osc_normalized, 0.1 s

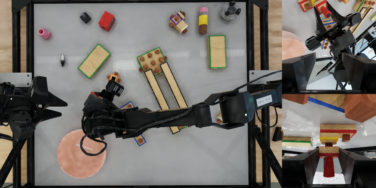R -10 171 48, 42 64 -65, -84 54 0, 31. L -40 231 194, -12 -73 -68, 63 -59 51, 45. Camera -5 -6 716, 1 1 -100, -1 -100 -1

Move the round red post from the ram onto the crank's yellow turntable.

[0.000, -0.003, -0.020, 0.000, 0.000, 0.000, 1.00, 0.000, 0.000, 0.000, 0.000, 0.000, 0.000, -0.14]
